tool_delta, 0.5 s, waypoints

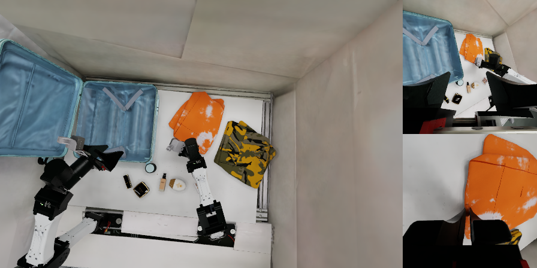R -62 1142 119, -40 79 47, 44 -29 85, 10. L -349 800 69, 51 42 75, 83 -47 -30, 95. Camera 1170, 1 99 16, 100 -1 0

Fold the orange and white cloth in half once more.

R523516452504494504490 L500500500
